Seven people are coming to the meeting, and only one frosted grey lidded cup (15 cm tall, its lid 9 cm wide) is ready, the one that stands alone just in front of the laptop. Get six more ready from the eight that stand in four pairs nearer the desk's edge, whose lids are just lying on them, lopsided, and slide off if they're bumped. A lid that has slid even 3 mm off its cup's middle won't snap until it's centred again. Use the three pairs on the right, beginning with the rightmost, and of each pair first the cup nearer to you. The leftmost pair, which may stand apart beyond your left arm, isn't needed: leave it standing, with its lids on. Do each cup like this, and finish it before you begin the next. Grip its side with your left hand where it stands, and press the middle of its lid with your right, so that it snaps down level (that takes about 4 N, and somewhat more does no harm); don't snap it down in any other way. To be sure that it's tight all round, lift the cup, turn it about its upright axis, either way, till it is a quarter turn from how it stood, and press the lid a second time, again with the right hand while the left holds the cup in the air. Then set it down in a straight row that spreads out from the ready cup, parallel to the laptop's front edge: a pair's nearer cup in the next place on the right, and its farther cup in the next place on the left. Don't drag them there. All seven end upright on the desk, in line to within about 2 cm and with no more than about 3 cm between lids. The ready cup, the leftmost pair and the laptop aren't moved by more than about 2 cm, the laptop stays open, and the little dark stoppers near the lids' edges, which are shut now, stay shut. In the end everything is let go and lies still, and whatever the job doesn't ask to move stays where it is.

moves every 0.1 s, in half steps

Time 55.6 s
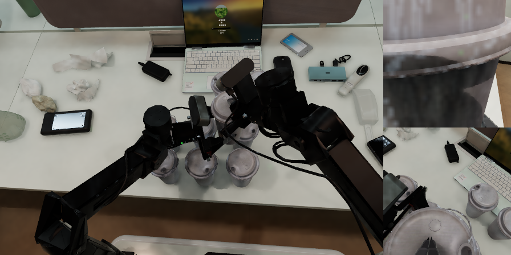C562 R505646341446558561575501566000 L507669339598507520520496402069

R500530498494498494500 L500492500
R502530494492498494500 L502492500
R502530494492498492500 L502492500
R502514494492498492500 L502492500
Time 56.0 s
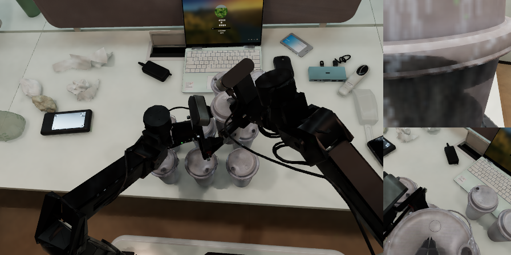C562 R505646341446558561575501566000 L507669339598507520520496402069

R502498494492498492500 L502494498
R502476496492500494500 L491496519
R502460498494500496500 L480502537
R508464496 L467512560496502504490
